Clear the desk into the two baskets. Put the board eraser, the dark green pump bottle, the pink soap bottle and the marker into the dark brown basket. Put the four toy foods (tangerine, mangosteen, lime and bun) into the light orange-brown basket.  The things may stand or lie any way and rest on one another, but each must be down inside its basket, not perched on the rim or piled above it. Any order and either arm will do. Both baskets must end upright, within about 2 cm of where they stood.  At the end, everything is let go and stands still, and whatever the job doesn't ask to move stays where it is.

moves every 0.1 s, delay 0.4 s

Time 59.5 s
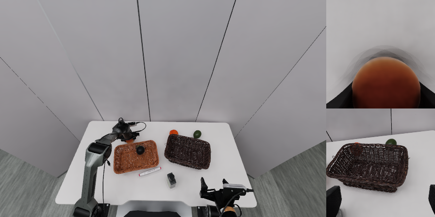C548 R562681297498546589599510498100 L439748385497599514598500520058

L500441473506497498490
L503461462504498498490
L504478458
L508495457
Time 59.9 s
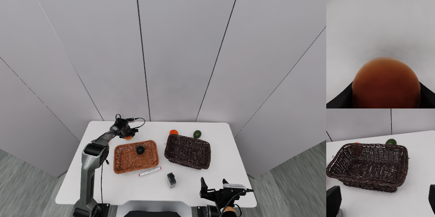C548 R562681297498546589599510498100 L438733386498599517598499521058

L510503459499500500490
L510511462499501500490
L510515464499501501490
L509523468499501501490
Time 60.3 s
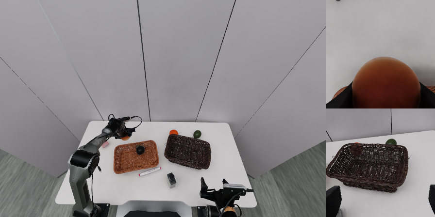C548 R562681297498546589599510498100 L437719374499598521597496523058

L508527471498501501490
L507532478498501501490
L505531484498501501490
L505525491
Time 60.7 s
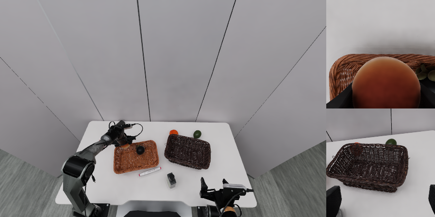C548 R562681297498546589599510498100 L439722361498598518597498522058

L504525494
L503524496499501500490
L502523496
L502519497
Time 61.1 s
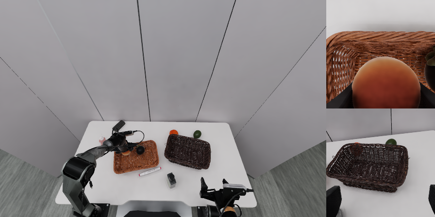C548 R562681297498546589599510498100 L440730354497599516598500522058

L502517497
L502516497
L502516497
L502516497
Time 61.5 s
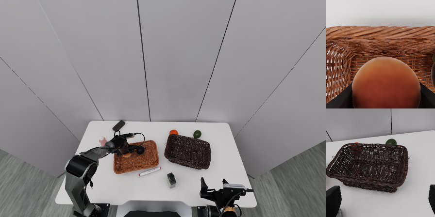C548 R562681297498546589599510498100 L441736353497599515598500521058

L502516497
L502513497
L502510496
L502507496
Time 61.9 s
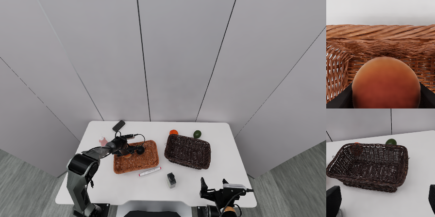C548 R562681297498546589599510498100 L441739353497599515598500521058

L502507496
L502507496
L502506496
L502505497
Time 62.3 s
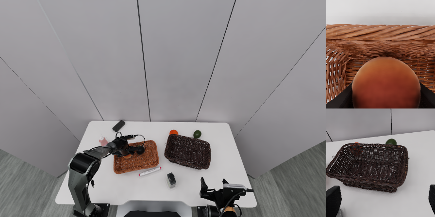C548 R562681297498546589599510498100 L441741353497599516598500521058

L501503498
L501502499
hold
hold
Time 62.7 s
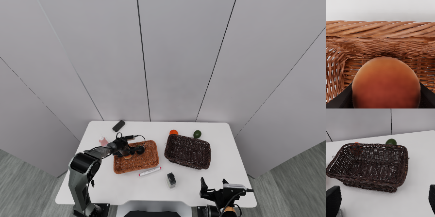C548 R562681297498546589599510498100 L441742353497599515598500521058

hold
hold
L500500500499501500526
L500500500499501500526
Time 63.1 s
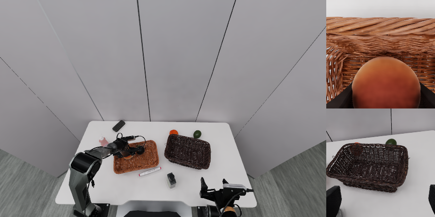C548 R562681297498546589599510498100 L441742352497599515598500521058

L499500500500501500521
hold
hold
hold
hold
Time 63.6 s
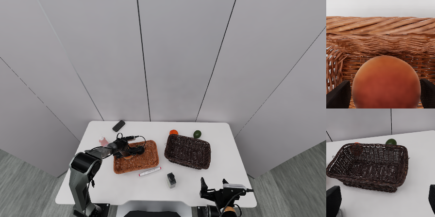C548 R562681297498546589599510498100 L441743352497599515598500521081

L499486502
L499472504501499500500
L495454513502500498500
L491442521504501496500
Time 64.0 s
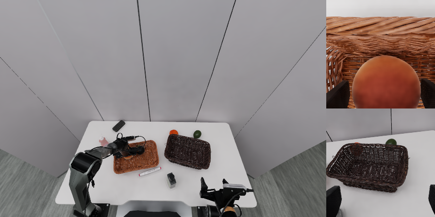C548 R562681297498546589599510498100 L441743352497599515598500520082

L485447530505506495500
L481457533505510495500
L479471535505513495500
L479480534504514496500
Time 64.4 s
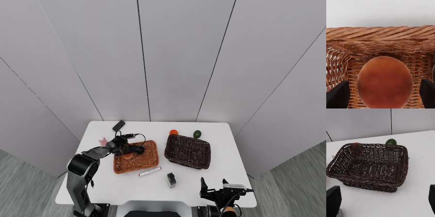C548 R562681297498546589599510498100 L441735355497599516598500519082

L479489534504515497500
L479496534503515497500
L478500534504515497500
L478501534505516497500
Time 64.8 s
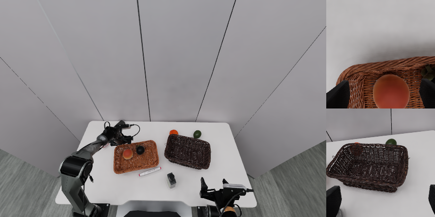C548 R562681297498546589599510498100 L435722366505598522599493509082

L478503534506517498500
L478504534506517498500
L478505534507517499500
L478506534508518499500
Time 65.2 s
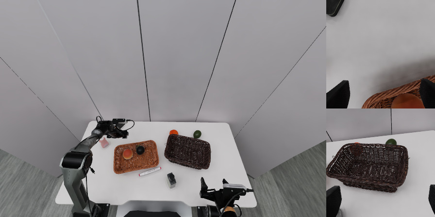C548 R562681297498546589599510498100 L427721378512596524599490492082

L478506534509518500500
L478506534510519500500
L479506533510516500500
L482505529510514500500
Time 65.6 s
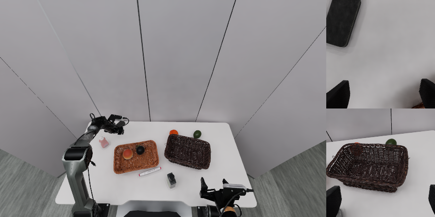C548 R562681297498546589599510498100 L420723389519594528595490472082

L487503521507510500500
L491502517506506500500
L492501515504504500500
L493501514504503499500
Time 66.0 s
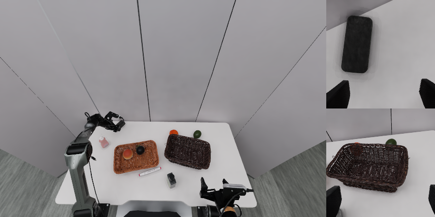C548 R562681297498546589599510498100 L412727400524591534588494453082

L493500512503502499500
L494499509503501499500
L495499508
L496499508
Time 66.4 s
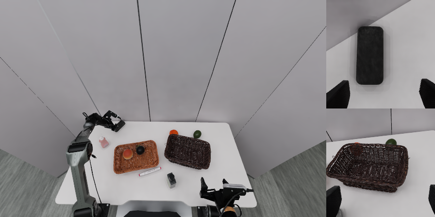C548 R562681297498546589599510498100 L408729406526589538584498446082

L496499509502499499500
L496499508
L497498506
L498497504
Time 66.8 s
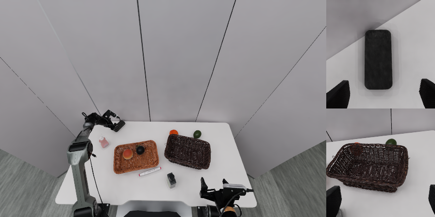C548 R562681297498546589599510498100 L406730409527588540583500445082

L499497501
L500497500
L500497500
L500497500
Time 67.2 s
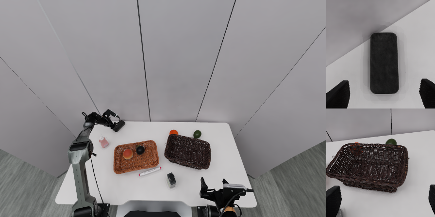C548 R562681297498546589599510498100 L405730411527587541583501445082

L500497501
L500498501
hold
hold
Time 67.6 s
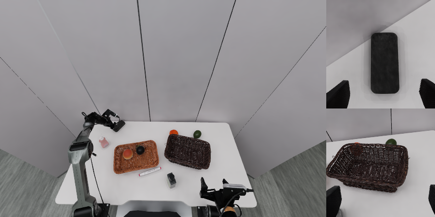C548 R562681297498546589599510498100 L405730411527587541584500445082

hold
L504512505
L509524509
L511531513500501500500
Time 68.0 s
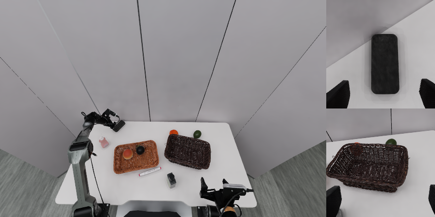C548 R562681297498546589599510498100 L405730412527587541584500445082

L511531514
L511522512
L509516511
L507512511
L507511511
